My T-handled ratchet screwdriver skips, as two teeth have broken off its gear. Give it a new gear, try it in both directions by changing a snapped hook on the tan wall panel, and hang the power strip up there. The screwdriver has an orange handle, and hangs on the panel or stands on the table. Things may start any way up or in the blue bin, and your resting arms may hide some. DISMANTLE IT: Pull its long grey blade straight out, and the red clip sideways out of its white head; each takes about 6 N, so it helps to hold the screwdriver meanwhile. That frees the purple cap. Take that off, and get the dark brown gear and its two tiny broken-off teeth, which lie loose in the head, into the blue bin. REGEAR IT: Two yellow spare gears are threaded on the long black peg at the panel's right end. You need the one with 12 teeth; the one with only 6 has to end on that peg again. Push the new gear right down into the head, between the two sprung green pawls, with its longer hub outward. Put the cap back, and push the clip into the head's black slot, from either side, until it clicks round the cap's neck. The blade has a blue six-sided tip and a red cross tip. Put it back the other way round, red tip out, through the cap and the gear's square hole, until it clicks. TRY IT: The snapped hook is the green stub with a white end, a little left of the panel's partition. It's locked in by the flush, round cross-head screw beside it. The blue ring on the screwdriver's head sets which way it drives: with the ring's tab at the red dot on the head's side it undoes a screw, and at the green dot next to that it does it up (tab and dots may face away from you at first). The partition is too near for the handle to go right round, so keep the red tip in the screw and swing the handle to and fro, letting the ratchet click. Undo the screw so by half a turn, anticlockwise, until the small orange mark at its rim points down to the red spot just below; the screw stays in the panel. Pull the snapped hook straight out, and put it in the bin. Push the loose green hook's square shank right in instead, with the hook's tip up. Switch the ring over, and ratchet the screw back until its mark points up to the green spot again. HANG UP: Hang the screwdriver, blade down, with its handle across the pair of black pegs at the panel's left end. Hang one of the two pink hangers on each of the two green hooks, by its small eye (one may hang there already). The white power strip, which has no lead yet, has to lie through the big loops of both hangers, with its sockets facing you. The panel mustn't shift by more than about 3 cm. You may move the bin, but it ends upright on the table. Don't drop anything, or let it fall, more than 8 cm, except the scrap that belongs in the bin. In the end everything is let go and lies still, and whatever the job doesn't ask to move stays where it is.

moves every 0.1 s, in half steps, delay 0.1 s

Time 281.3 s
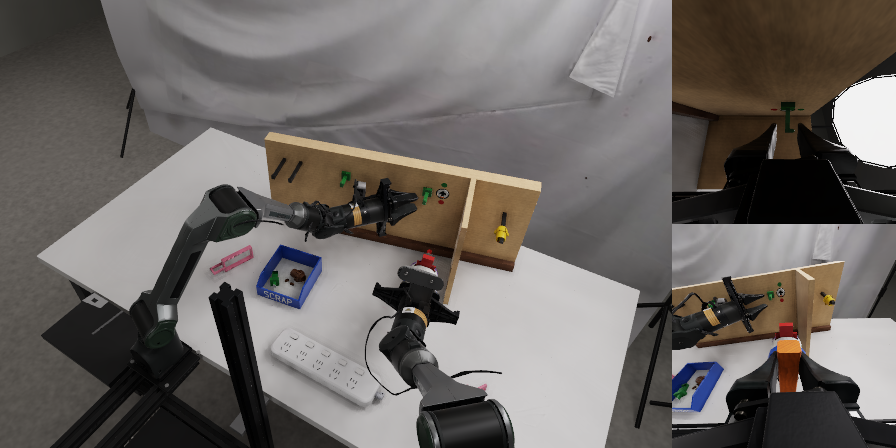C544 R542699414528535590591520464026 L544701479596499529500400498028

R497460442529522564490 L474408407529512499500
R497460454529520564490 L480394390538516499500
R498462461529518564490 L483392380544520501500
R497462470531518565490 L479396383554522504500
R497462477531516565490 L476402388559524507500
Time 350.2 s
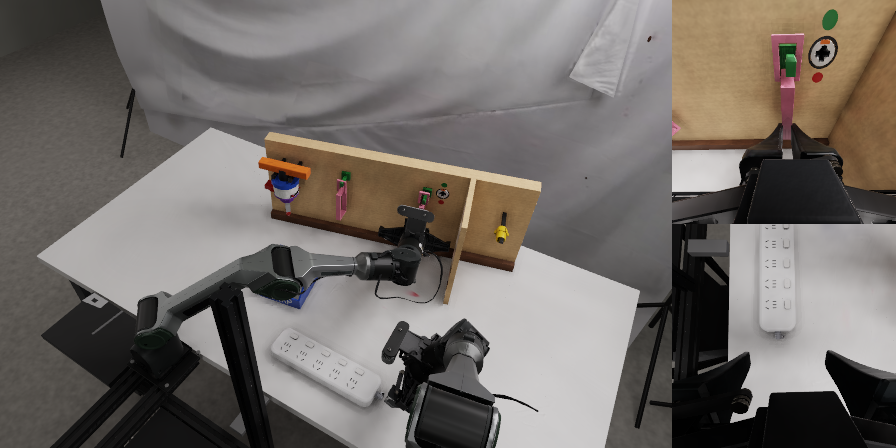C544 R532731379465591521552500585100 L550719479527538588595503469011

L507518500
L505512499
L505508499
L505506499
L505504499
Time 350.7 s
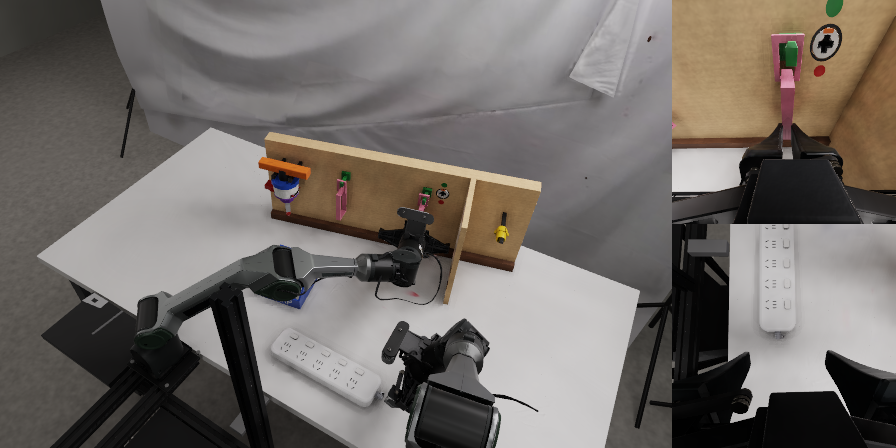C544 R532731379465591521552500585100 L550721479527539588595502469011

L505504499
L505504499
L503504499
hold
hold
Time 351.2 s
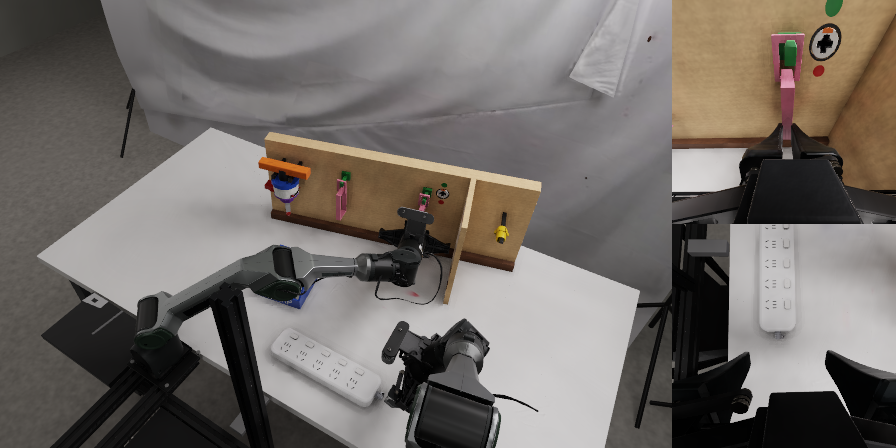C544 R532731379465591521552500585100 L551721479528539588595501469011

hold
hold
L500502500499498502521
L500502500499498502521
L500500500500500500515
L498496499
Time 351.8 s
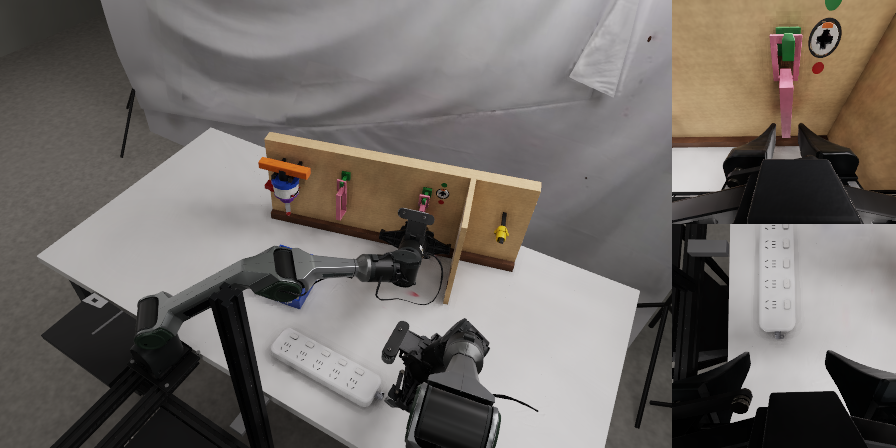C544 R533731379465591521552500585100 L551722479528540587595501469031

L498496499
L500490500
L503488499
L494480475
L484472449
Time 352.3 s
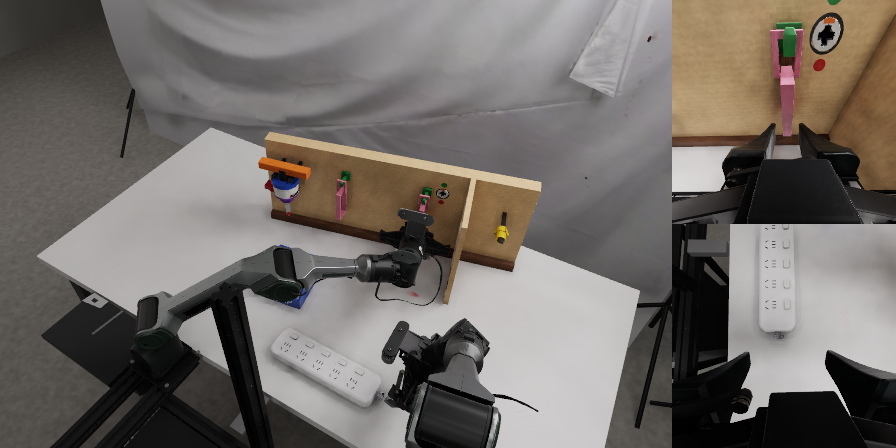C544 R533731379465591521552500585100 L550722479528540587595502469031

R476504521 L477464426
R454508542498500499500 L475460410
R421512562 L445452460492498509500
R400514573 L414444516485496517500
R383514567504506498500 L383442563479494523500
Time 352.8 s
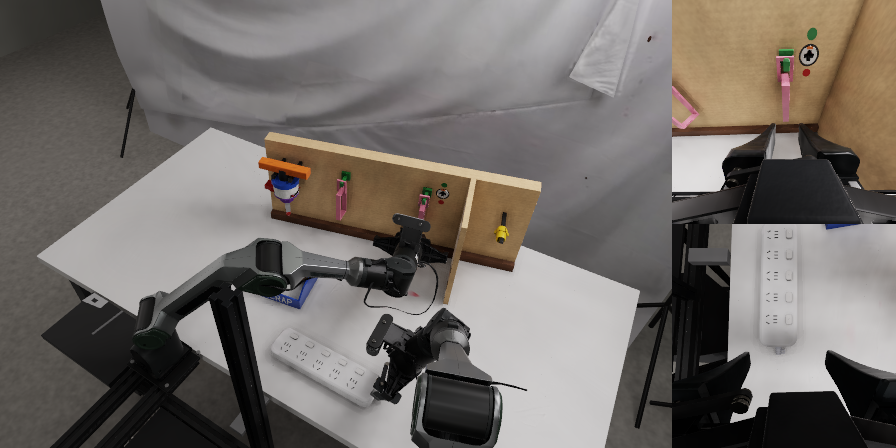C544 R521733386465592517550502587100 L543712467528543586594503467031

R373514559504506500500 L368446584477494523500
R385512543506506501500 L361454576475498522500
R400510531505504503500 L360460558474504520500
R438506519 L357464540475508515500
R471500513 L356466530476508513500
